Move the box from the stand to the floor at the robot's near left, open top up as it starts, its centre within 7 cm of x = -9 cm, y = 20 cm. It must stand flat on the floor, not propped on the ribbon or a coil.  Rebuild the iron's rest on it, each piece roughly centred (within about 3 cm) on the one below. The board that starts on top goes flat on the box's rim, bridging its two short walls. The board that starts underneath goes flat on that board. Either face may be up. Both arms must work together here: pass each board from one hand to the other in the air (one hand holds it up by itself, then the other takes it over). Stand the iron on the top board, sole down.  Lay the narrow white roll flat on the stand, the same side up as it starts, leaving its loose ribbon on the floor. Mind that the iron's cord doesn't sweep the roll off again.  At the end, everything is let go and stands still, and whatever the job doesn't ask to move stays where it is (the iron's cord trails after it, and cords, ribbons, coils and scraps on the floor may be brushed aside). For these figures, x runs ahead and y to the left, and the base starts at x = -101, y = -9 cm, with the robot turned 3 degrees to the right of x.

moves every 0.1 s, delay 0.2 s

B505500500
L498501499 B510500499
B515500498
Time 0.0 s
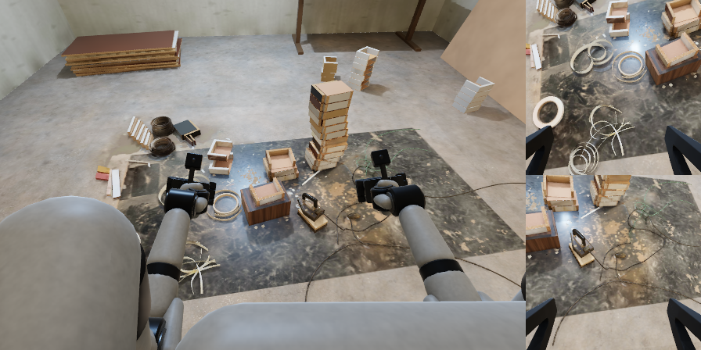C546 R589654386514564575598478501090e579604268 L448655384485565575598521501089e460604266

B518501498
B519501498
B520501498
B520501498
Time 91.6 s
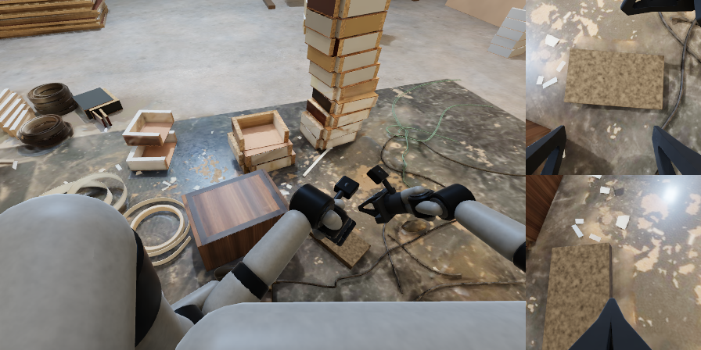C546 R569659363446574540574520564000e603579267 L543646342539584539572499430068e470604267

R497507500 L501524497500503501500
R496506499 L502516499
R497504499 L500513501501502501500
R497502499 L500511501
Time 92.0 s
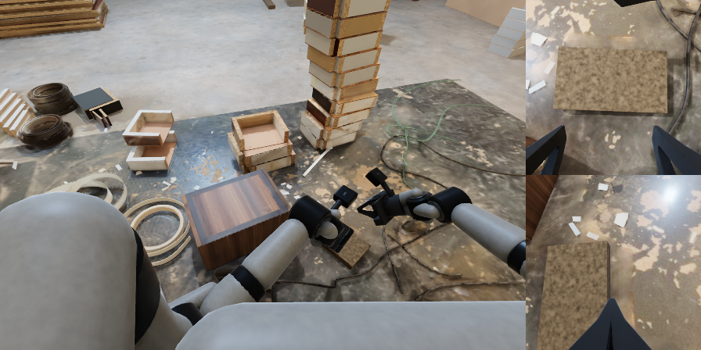C546 R569662364446574540574520564000e602581267 L544656342541583537569499428068e469604267

R498501499 L500510500e502502498
R498501499 L500509500
R497501499 L501509499500501500500
R498501499 L501508499
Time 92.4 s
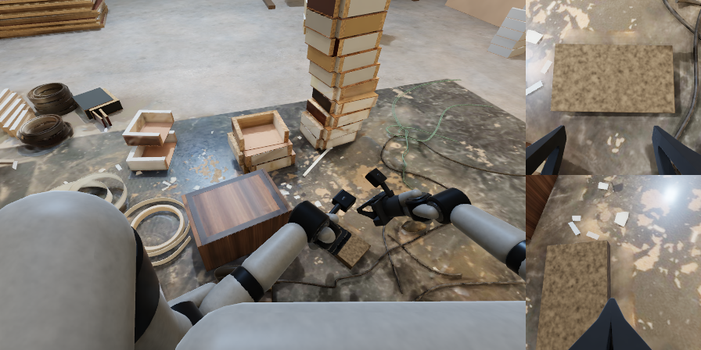C546 R569662364446574540574520564000e601581267 L544659343541584537568500426068e469604268

R497501499 L500507501
R497501499 L500505501
R498501499 L500503501
R498501499
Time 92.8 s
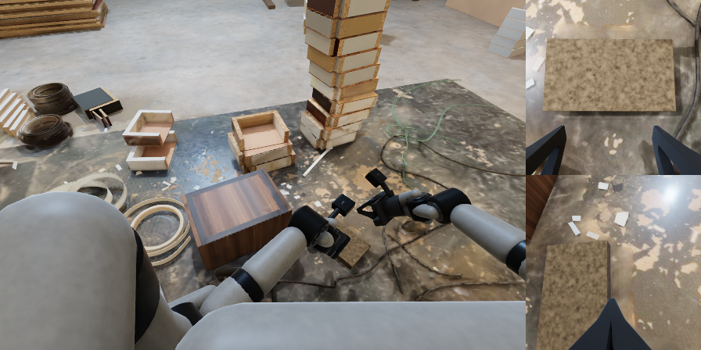C546 R569662364446574540574520564000e601581267 L544663342541584536567499425068e469604267

R498501499
R498501499
R497501499
R498501499
R498501499
hold
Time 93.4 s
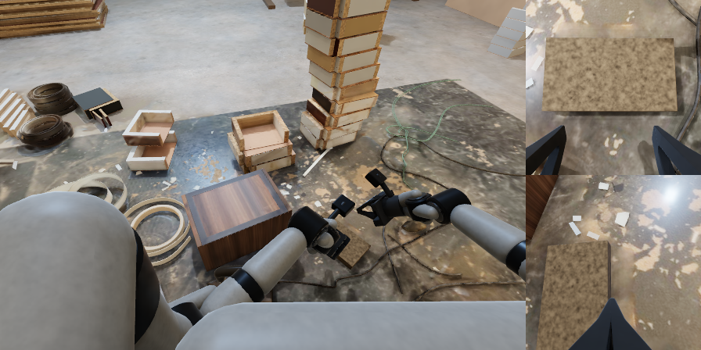C546 R569662364445573540574520564000e601581267 L544663342541584536566500425068e469604267

hold
R498509500500499501500 L500509500
R498518500 L500517500
R498527499 L499527498
R497528501 L500530498
R496526502 L502529497
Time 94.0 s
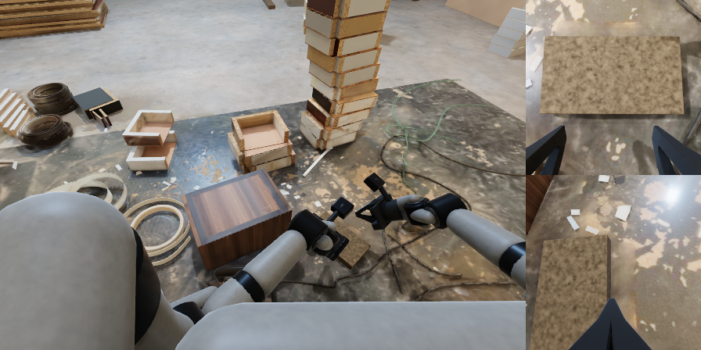C546 R569666363445573540573520565000e600583268 L544666342541583537567500425068e469604268

R497523502 L502525498
R499517505 L502520499
R500516504 L501519499
R497508504 L503512500
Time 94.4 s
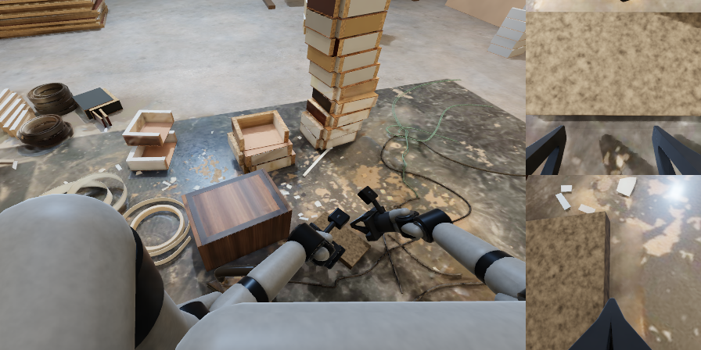C546 R568680361444574538573521565000e592588271 L544678342540584537567501426068e473604268

R495501503 L504507500
R495499501 L505502502
R495499499 L503502502
R497502496 L502502501
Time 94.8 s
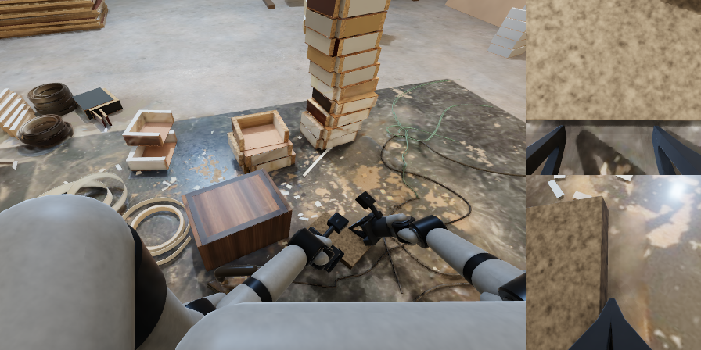C546 R567683361444573538573522565000e589589273 L545683342541584537567500426068e475604269

R496502495 L501501501
R495503493499499502500 L504496504501501499500
R492505490498498503500 L507492507502501498500
R489505489497498503500 L510489509503501497500
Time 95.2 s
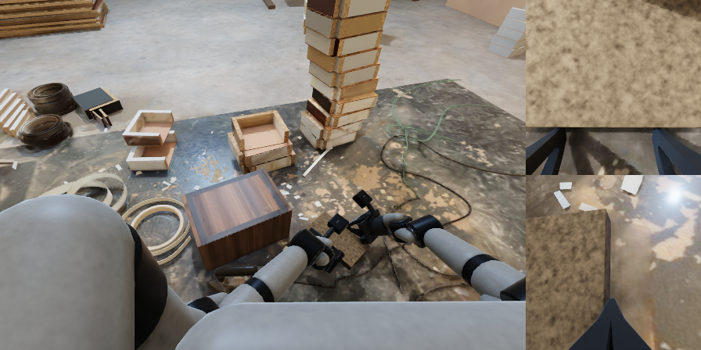C546 R564682361444572540573520566000e589590272 L545684342540584536567500426068e476604269

R487506487496497503500 L512486511504500496500
R485508485495497504500 L513484512504500496500
R482509482495496505500 L515481514504501495500
R481502483495496505500 L515475514504501495500
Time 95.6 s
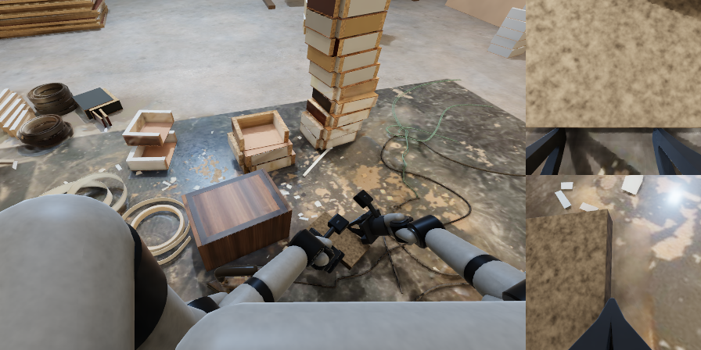C546 R565682361443572540572520566000e589590272 L546684342541584536566500425069e476604269

R481496484496497505500 L514469513504500495500
R482486484496497504500 L513457514505500496500
R486480483496498503500 L516450512505500495500
R486473483495498503500 L516443511504501495500
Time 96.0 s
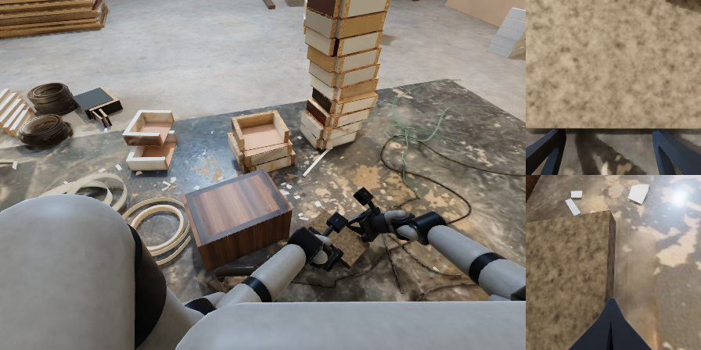C546 R563678361441571539571522567000e592588271 L544682342541584536566500425069e474604269

R486469483495497504500 L515440511504501495500
R485467484496497504500e519489486 L514439511504501496500
R485466485496497504500e517488488 L514438512505500495500
R485466485496498504500 L512438512505500496500
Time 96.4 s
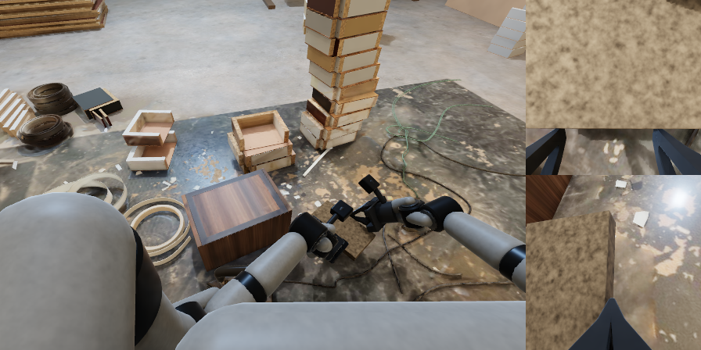C546 R564663361442571538571522567000e601582267 L545667342541584535566499425069e470604268

R486467483495498504500 L512440509504501496500
R482465486496497504500 L508439511505501495500
R477464488496497504500 L504438513505500495500
R465473488496497504500 L493449512505500496500
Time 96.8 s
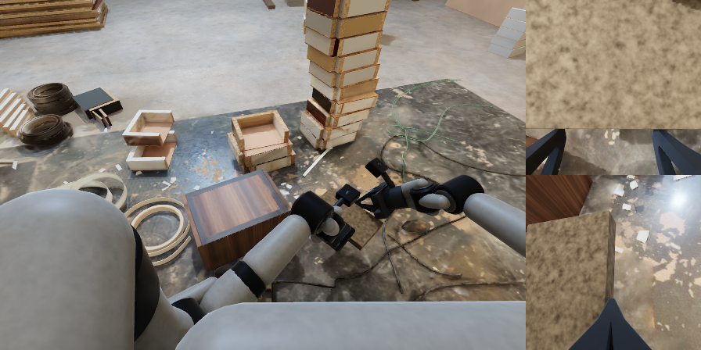C546 R563647360442571539571522567000e608575264 L544651342541585535566499425069e468603269

R456481488496497505500 L484459512505500496500
R459492486495496506500 L486471511504500496500
R455501485495496505500 L482480511504500497500
R449505485495496505500 L477484511504501497500
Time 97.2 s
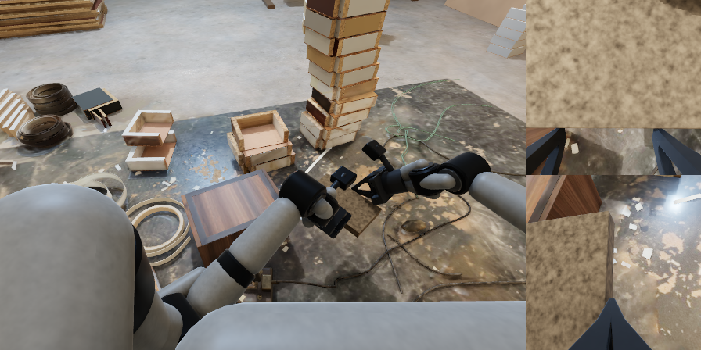C546 R557635362442571539571521567000e610571265 L538639343541584536567499425069e463602270

R451504486496496505500 L479485512505500497500
R451503487496496505500 L479485513505500497500
R447503487496496505500 L477484512505500496500e472490500
R452503486496495505500 L481485512505500497500e476490502
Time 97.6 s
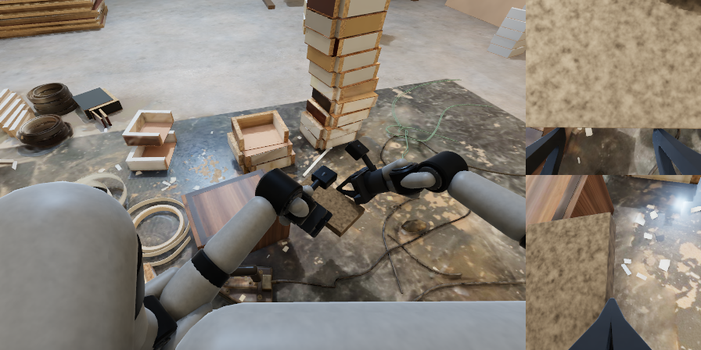C546 R547635362442572539571522566000e606575267 L528639343541584535566499425069e454600269

R451503486496495505500 L481485512505501497500
R449503487495496504500 L479483513506501496500
R453504486495496504500 L482483512505500497500
R453505484495495504500 L483485510505500497500
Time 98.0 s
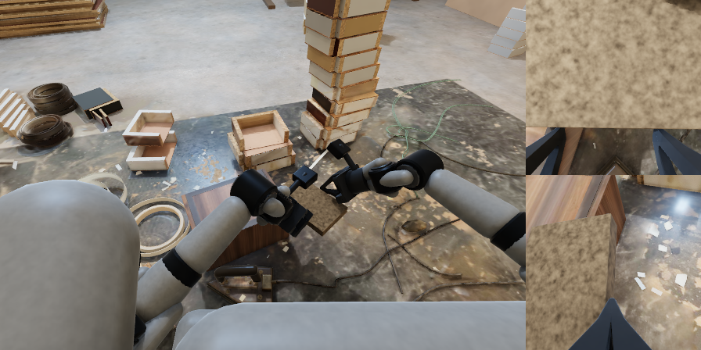C546 R535635363442571539571522567000e601579271 L516639344541584535566499425069e445597267

R449506484495495504500 L479485511505501496500
R453505484496495505500e478517505 L482485512505501497500e479487499
R453505484496495505500e477517504 L482486511505501497500
R449506484495496504500 L479486511505501497500
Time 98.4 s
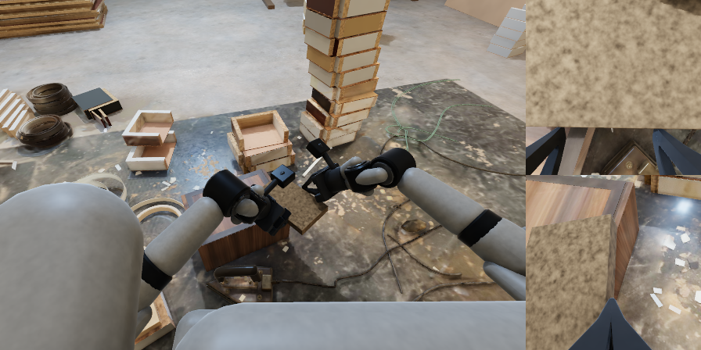C546 R523636364441571538571522567000e594583274 L505640345541584536567499426069e436594264

R455505483495496504500 L485486511505501497500
R463512482495495504500 L494493509504501497500
R468518483495495504500 L498497510505501496500
R469519482495495504500 L500500510504501496500
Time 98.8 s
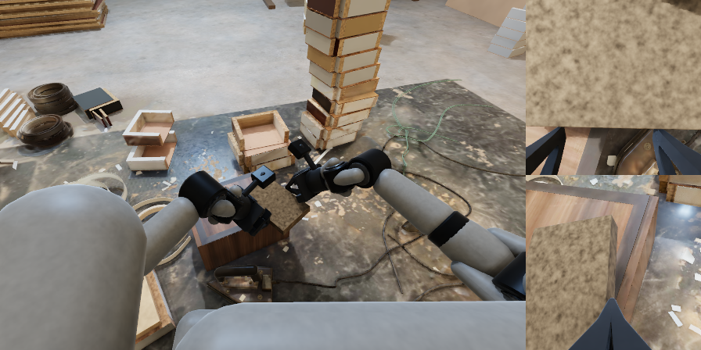C546 R513636364441571539571522567000e587587277 L495641345540584536567500426069e429589262

R475516481495495505500 L506499509504501497500
R478511482496496505500 L510495510505501497500
R479511481496496504500 L512494509504502496500e501499505
R484510484496497503500 L509495506503501497500e500498505
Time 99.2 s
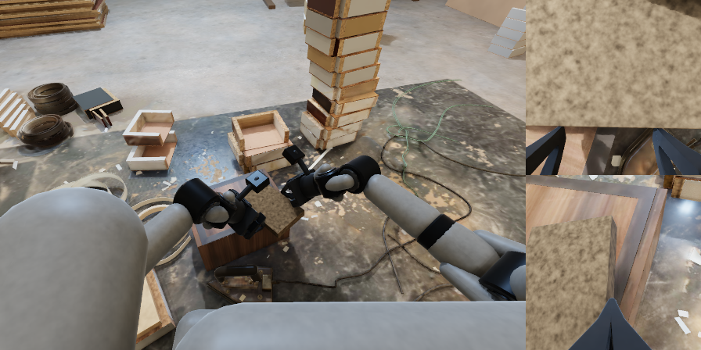C546 R511642365441571538571522567000e584588278 L492645346541584536567499426069e428589260

R489508488497498502500 L505493505502500499500
R493506492498499500500 L504494503
R498505496499500499500 L502496503501500500500
R501505499 L500497501
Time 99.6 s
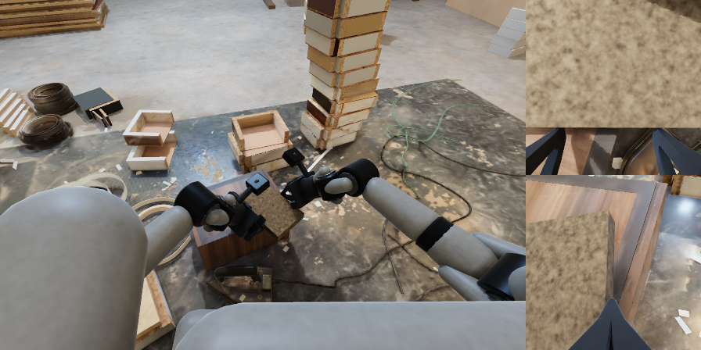C546 R511644364442572539571522567000e584589277 L492647346541584536567499426069e428589261

R504504502500500499500 L499497500500500500500
R505502504 L498498499
R505500505 L499498499
R507500506 L498499497
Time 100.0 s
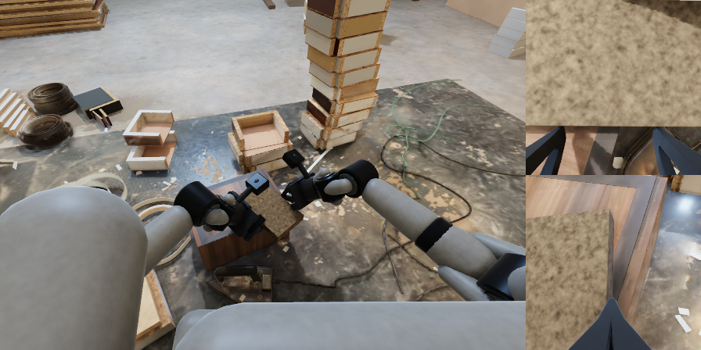C546 R511645364442572538571522567000e583589277 L492647346541584536567500426069e427588261

R508499508 L498499496
R509498509 L498500496
R509498509 L499501495
R507497508 L500500496
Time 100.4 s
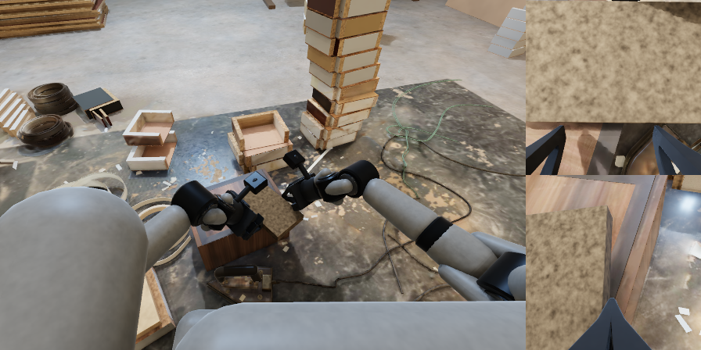C546 R512646364442572537571523567000e583589278 L491646346541584537567500426069e427588260

R506497507 L500500497
R504498505
R504498505
R504498504
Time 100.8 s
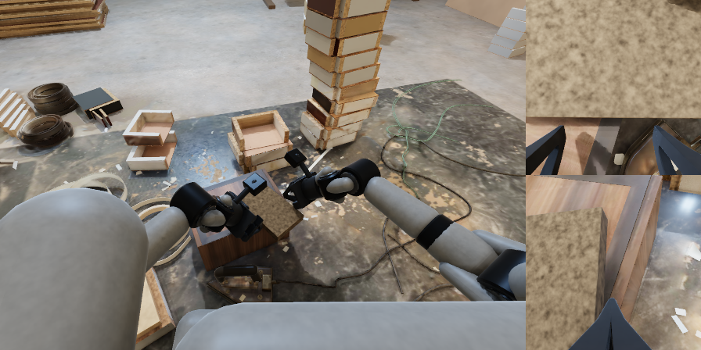C546 R513646365442572537570523567000e584588278 L490646345541584537567500426069e426588260

R504498504
R504498504
R504497505
R503497504
R503497504
R504498504
R504498505
R504498505
R503497504
R504497504
R504498504
R504498504
R504498505
R504498505
R504498504
R504498504
R504497504
R503497505
R504498505
R503497504
R513494500502504504514 L498491499500496495500
R521491496503507509507 L497482498500492490500
R530494488502509514510 L496482497499490487500
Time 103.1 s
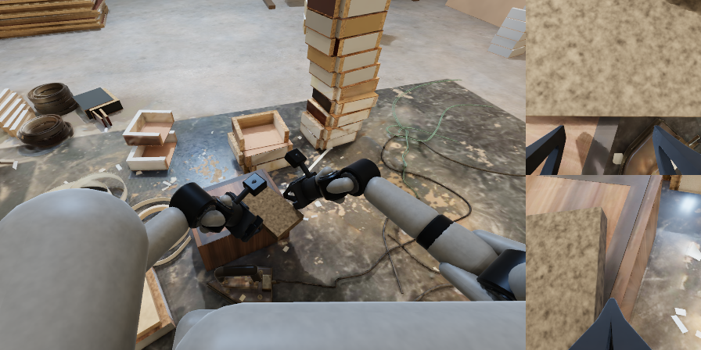C546 R513645366441571538570523567001e585588277 L490645345542583537568499426069e426588259

R532501480500509515500 L498488493498490485500
R528505476496508516514 L498492495497489484500
R520504477494506517512 L500494497496490483500
R514504478492505517519 L500494499496491482500e506509485
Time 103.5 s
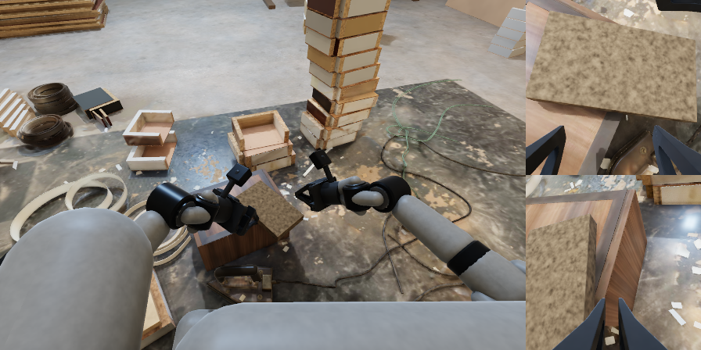C546 R521641363434559547572532561010e591591267 L488638345549576543575488435069e426591252

R512505478491504517513 L499494500497491482500e505508486
R510505478490503517519 L497497501496490483500
R509505478490503517513 L496500501495490483500
R508504480490503516518 L499498501496490483500
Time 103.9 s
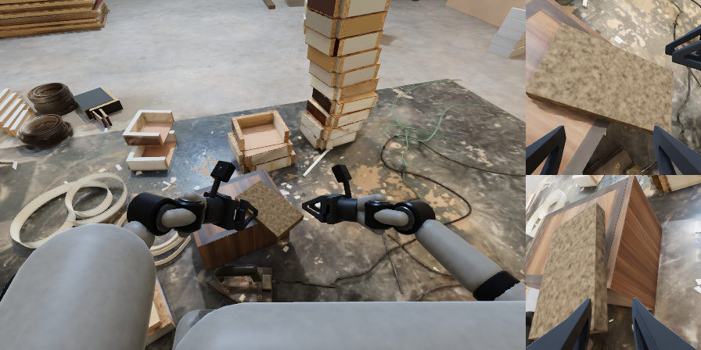C546 R527642353423545546564558550035e595594255 L487633345562563548577464448069e429596245

R508506482489502516511 L498497502496491483500
R507505486488501516513 L499497502496491482500
R507506489488501515507 L497497503496490482500
R504505492488500515508 L499497502496491482500
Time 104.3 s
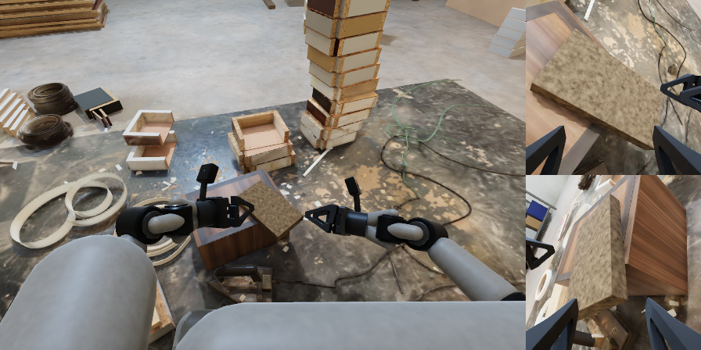C546 R528643347416532543550576541054e596595250 L486632346567552553574447459069e434600240

R503504495487499515500 L498498502496491482500e515509492
R502501500487498514500 L497498503496491482500
R498495505488497515500 L497498503496491482500
R497495507489497515500 L497498503496490482500
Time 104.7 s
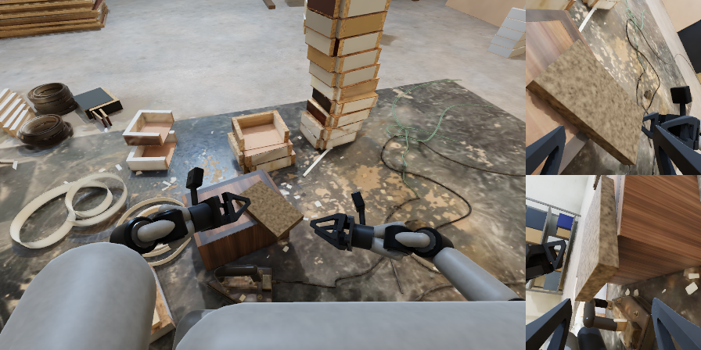C546 R530647341410521537531592523064e595595251 L484630347572536560561426472069e441605236

R496498505488497515500 L497498503496490482500
R496498505488497514500 L496499503496490482500
R497495506489498513500 L496499503496491483500
R497494506495499508500 L496498503496491483500
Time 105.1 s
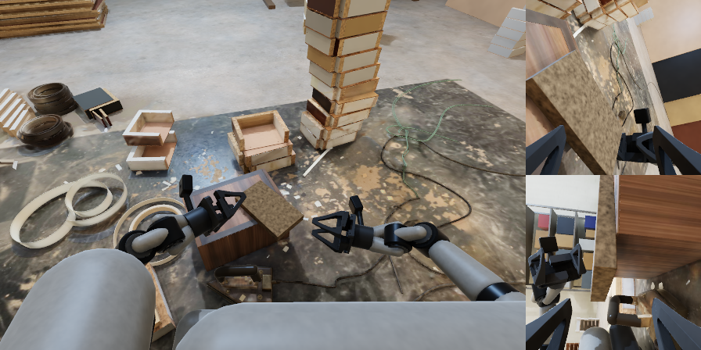C546 R530648341405508531511599507064e592595258 L483628348571522567543411483069e449608234

R498495505499499503500 L496498503496490482500
R499497503 L496498503496490482496
R500499502 L496499503495491482500
L496498504496491483500
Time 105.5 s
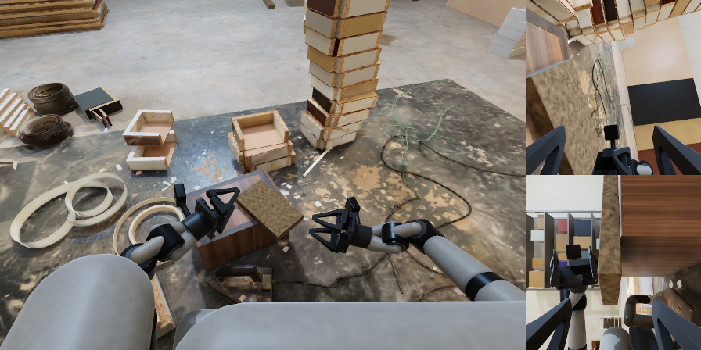C546 R529647342404501529501600500064e590594263 L481626349566511574525404491069e456610232

L496498504496491484500
L499500502498495491500
L500502500499498497500
hold
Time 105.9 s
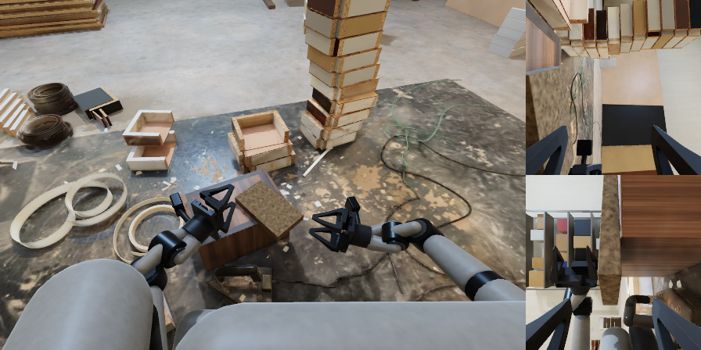C546 R529647343404501529502600500064e590594264 L479625351557500582502400499066e465612232

hold
hold
hold
R490500502
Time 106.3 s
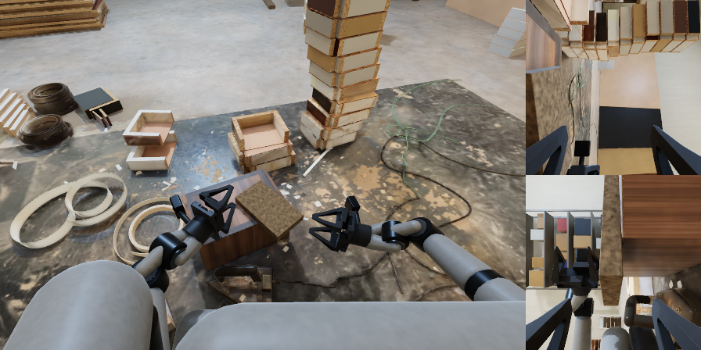C546 R529647343404501529502600500064e590594264 L479625350557500582500400500066e466612231

R480501503
R471501505500499501500
R469501506
R474501509
R478500509
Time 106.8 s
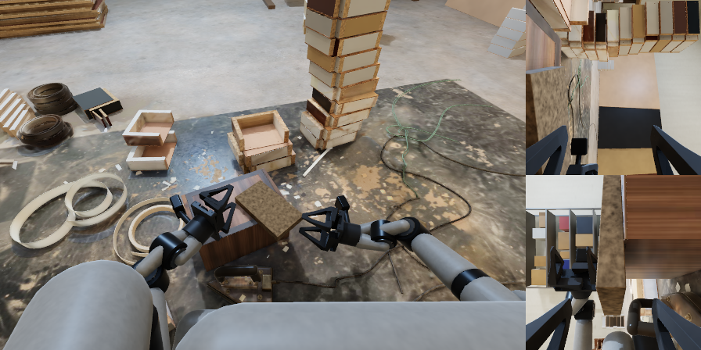C546 R521647343404500527500600499064e586596265 L479625351556500583500400500066e466612231

R489500506500500499460
R497501503500500499460
R502502502500501499460
R502502501500501499470
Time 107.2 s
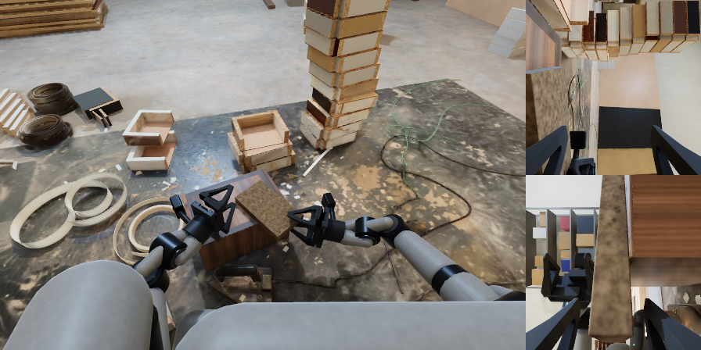C546 R513646346404499527499600500051e582597268 L479625351556500583500400500066e466612231

R501502501500501500480
R502502501500501499480
R502501501500500499480
R502491501
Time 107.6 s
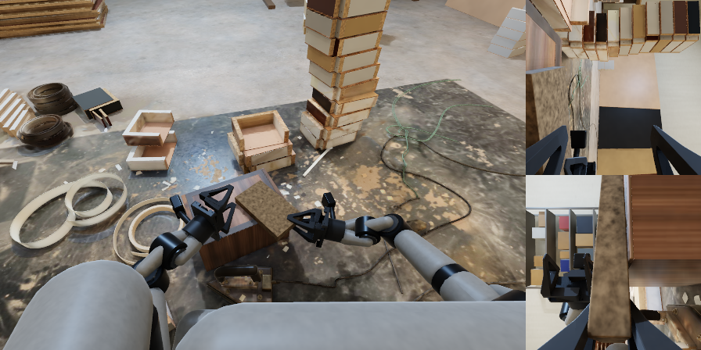C546 R514646346404500527500600500022e582597268 L479625351556500583500400500066e466612231

R502481501
R497470505500504500490
R497465511501508502490
R492466514501511502490
R489468515500513502490
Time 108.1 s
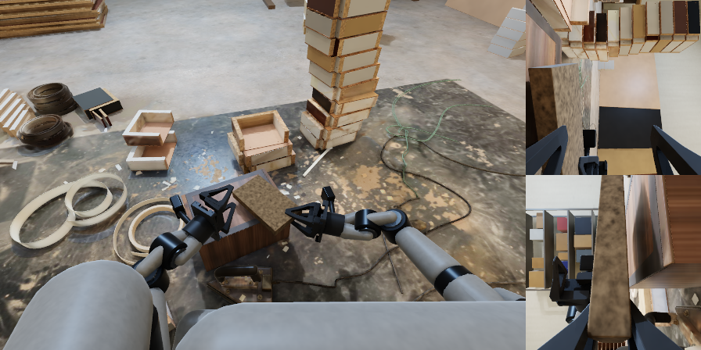C546 R512639347404502529502600499022e583598265 L479625351556500583500400500066e466612231

R490471515500512501490
R489470514501510503490
R494480509501506502490e488508493
R499488505500503502490e492505496
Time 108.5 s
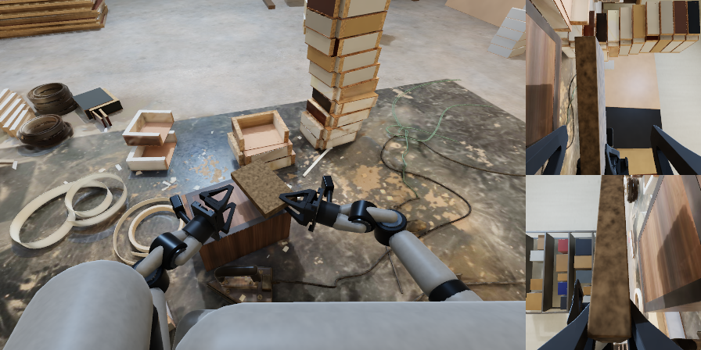C546 R508631351409504541503600498022e581602258 L479625351556500583500400500066e466612231

R502495503
R501496501
R501494501
R501494502
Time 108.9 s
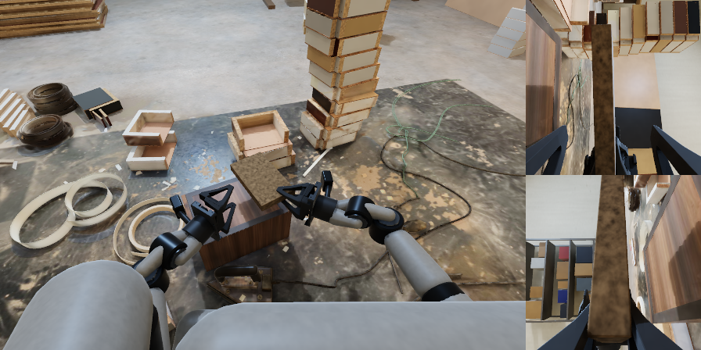C546 R507627354411503546503600499022e578604257 L479625351556500583500400500066e466612231

R501494502
R501494502
R501494502
R501494502
R501494502
R501494502
R500496501
